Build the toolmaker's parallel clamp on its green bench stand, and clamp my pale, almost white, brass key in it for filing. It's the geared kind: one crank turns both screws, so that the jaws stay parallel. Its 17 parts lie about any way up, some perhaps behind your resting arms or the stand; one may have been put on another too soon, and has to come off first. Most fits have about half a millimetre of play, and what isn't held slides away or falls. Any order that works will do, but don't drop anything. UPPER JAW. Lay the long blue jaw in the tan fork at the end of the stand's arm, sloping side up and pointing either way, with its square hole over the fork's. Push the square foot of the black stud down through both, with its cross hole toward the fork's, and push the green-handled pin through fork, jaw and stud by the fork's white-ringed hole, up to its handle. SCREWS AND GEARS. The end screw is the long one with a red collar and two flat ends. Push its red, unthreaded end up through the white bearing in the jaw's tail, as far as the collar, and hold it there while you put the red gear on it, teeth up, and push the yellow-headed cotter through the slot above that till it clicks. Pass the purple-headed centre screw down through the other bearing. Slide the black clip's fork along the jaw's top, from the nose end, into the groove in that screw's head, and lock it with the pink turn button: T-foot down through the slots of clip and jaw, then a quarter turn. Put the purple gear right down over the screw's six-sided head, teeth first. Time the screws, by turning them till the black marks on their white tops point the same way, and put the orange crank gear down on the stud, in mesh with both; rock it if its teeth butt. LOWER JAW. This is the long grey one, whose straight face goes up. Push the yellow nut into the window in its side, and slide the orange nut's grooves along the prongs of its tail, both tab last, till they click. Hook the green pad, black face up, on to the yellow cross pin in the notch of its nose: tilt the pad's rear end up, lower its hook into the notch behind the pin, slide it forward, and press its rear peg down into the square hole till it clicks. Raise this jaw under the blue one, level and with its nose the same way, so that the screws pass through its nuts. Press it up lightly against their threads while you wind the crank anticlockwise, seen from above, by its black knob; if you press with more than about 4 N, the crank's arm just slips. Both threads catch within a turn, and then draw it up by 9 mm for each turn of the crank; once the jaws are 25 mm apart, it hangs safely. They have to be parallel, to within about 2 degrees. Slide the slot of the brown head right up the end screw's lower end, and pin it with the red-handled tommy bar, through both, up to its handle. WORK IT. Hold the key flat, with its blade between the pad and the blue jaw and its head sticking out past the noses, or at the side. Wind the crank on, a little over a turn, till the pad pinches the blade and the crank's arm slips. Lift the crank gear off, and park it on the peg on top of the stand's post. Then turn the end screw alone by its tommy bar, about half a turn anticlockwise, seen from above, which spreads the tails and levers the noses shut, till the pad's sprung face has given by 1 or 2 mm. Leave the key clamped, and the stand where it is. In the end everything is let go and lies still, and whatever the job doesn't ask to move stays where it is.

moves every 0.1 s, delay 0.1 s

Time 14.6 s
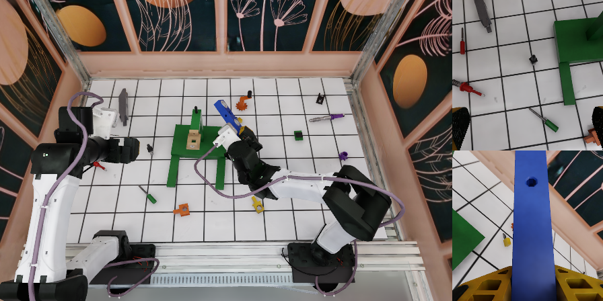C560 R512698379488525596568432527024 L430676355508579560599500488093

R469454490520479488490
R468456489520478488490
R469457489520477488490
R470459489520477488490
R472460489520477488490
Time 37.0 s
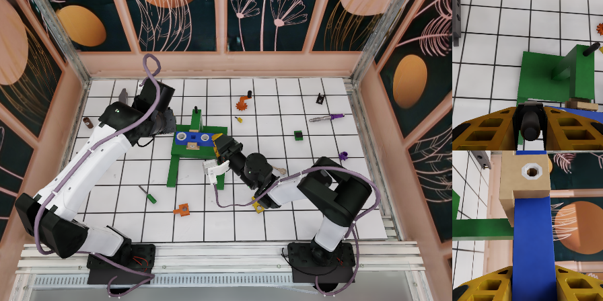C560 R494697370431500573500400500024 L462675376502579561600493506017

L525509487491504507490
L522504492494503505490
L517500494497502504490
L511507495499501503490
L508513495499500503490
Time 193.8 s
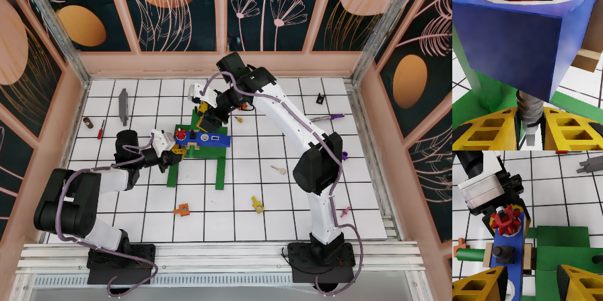C560 R485680378425567496500507600039 L473711373585527545547500412015

R526505529503515499500
R525504531505516499500
R525504532506516499500
R526503533506517498500
R525503533507517499500
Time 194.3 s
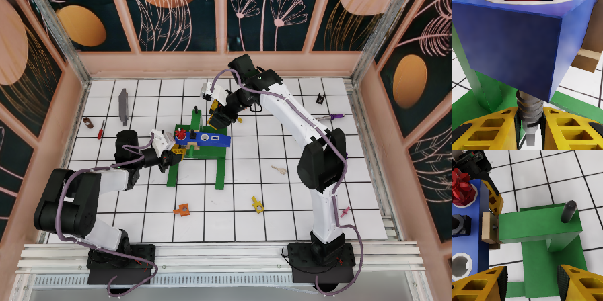C560 R492688386428569502513511598039 L473711373585527545547500412015

R526504533507517499500
R527507532506517498500
R526505533507517498500
R528509534507518498500
R530515534507519498500
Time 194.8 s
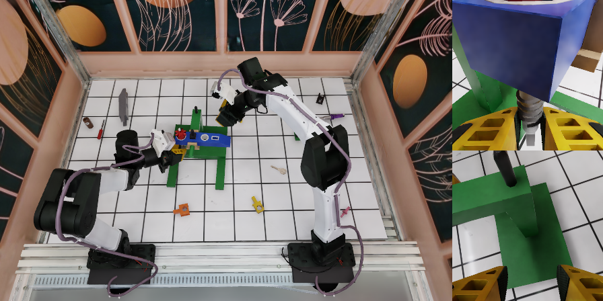C560 R498696394431572512528511595039 L473711373585527545547500412015

R533519535507520498500
R525507530508517499500
R525505530509517500500
R526508531509518500500
R531517531508519499500
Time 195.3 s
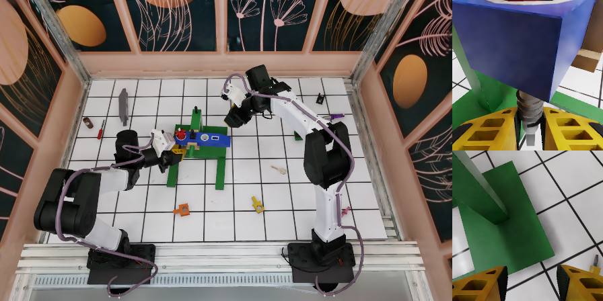C560 R506707401436574521542510590039 L473711373585527545547500412015

R528507528508517499500
R526505527510516500500
R524507525510516500500
R527513523509517500500
R529512526509518500500
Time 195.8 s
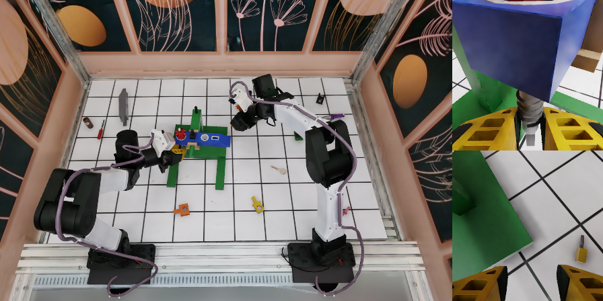C560 R512718405441575530554509584039 L473711373585527545547500412015

R524502525510515500500
R523501523510515501500
R521504520510514501500
R523508517509514501500
R520501517509512500500
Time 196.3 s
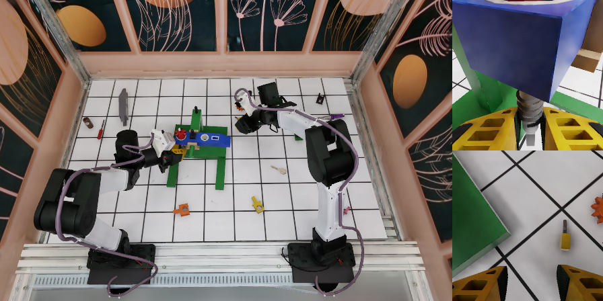C560 R517725407444574538562507578039 L473711373585527545547500412015

R519497518509512501500
R518496517509511501500
R519499515508511500500
R519500514507511500500
R518499514507511500500
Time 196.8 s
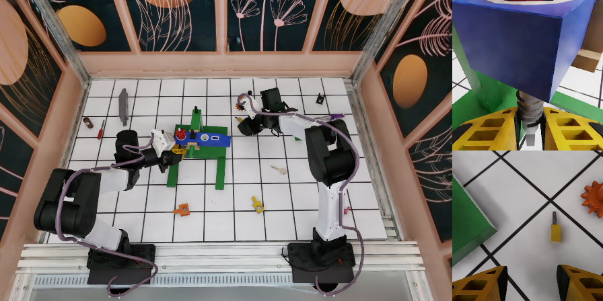C560 R520728409446572543567505574039 L473711373585527545547500412015

R519500514507511500500
R519501513507511500500
R518499513506510500500
R516497512506509499500
R514496512506508499500
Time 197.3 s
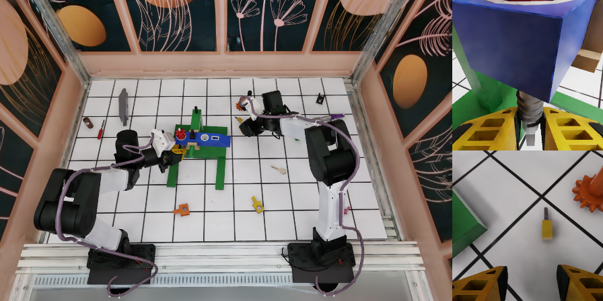C560 R521730410447571547569504572039 L473711373585527545547500412015

R514497511505507499500
R514497510505507499500
R514497509504507499500
R512497508504506499500
R508495507503505500500
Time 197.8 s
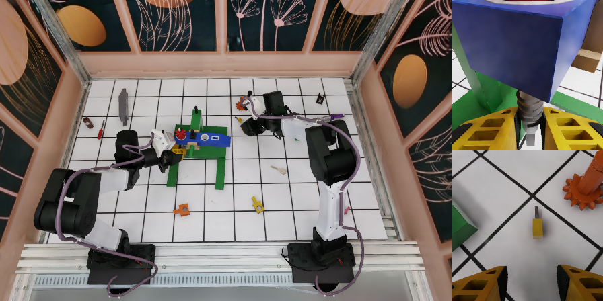C560 R524730411450571550572502569039 L473711373585527545547500412015

R503493505503502500500
R500493503
R499494501
R499495500
R499495500
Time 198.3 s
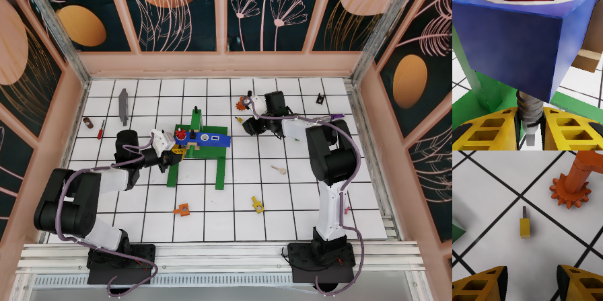C560 R525730412452570553574500567039 L473711373585527545547500412015

R499495499
R499495499
R499496499
R500498499
hold
R500502499
R500502499
R500502498
R500502499
R500502499
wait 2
R494506501
R487511503499497500500
R484515506499497500500
R481520510500496501500
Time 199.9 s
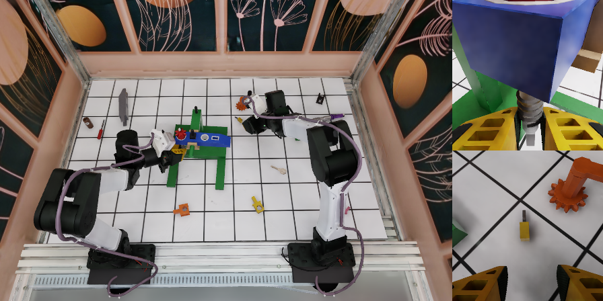C560 R525729413451569554574500567039 L473711373585527545547500412015

R482518509500496501500
R481517510500497501500
R481512512501497501500
R480511514502497501500
R483512511502498501500
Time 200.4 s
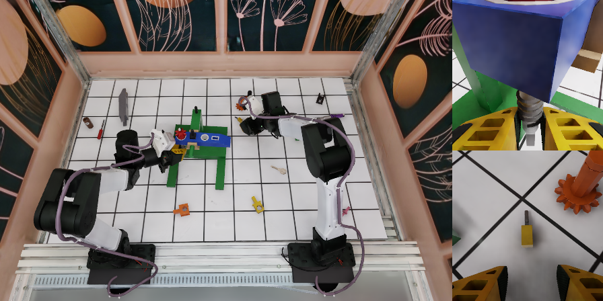C560 R522733415451570552573501568039 L473711373585527545547500412015

R484513510
R485513510
R485513512
R485512511
R486511511
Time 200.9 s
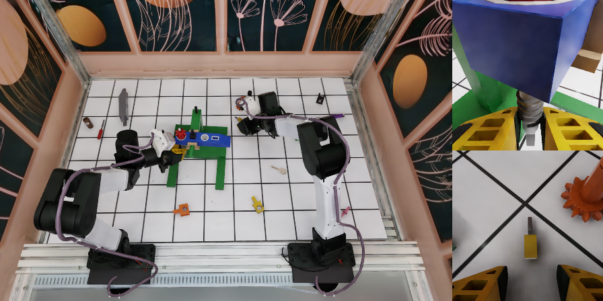C560 R520736416450570551572501569039 L473711373585527545547500412015

R487509510
R489508509
R490507508
R490508507
R490508507
R490508507
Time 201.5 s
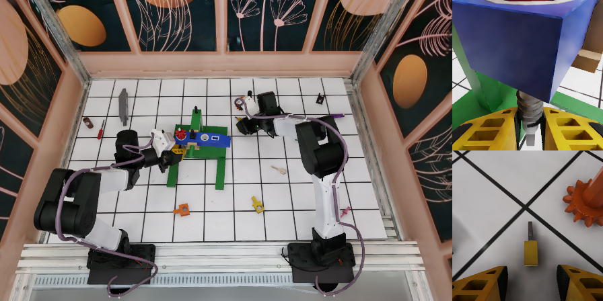C560 R519737417450570552572500569039 L473711373585527545547500412015

R492507505
R496504503
R499501502
hold
hold
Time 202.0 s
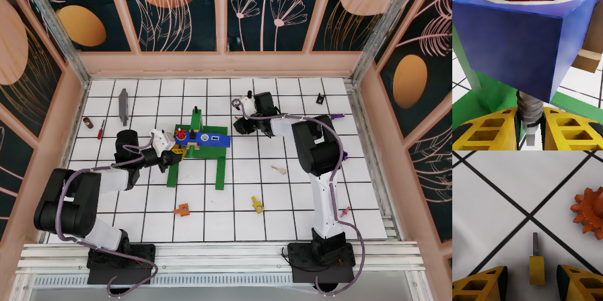C560 R517738418449569552571500570039 L473711373585527545547500412015

hold
R500501500499500500461
R500501500499500500461
R500502499499500500485
R501503497499500500492
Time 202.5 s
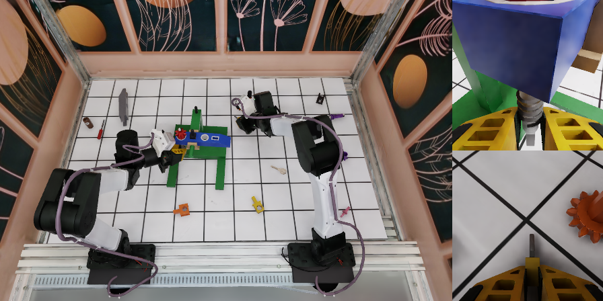C560 R517738419449568553572500569009 L473711373585527545547500412015

R501502497499499500492
R501502497499499500492
R501502497
R501502497
R501502497
R501502497
R501502497
R501502497
R501502497
R501502497
R501502498
R501502498
R501502498
R501502498
R501502498
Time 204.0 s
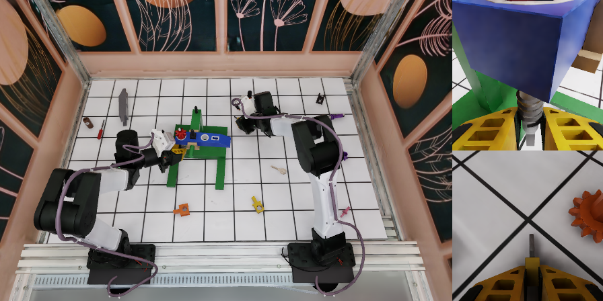C560 R516738419449568552572500570009 L473711373585527545547500412015

R501502498
R500502498
R501502498
R501502498
R501502498
R501502498
R501502498
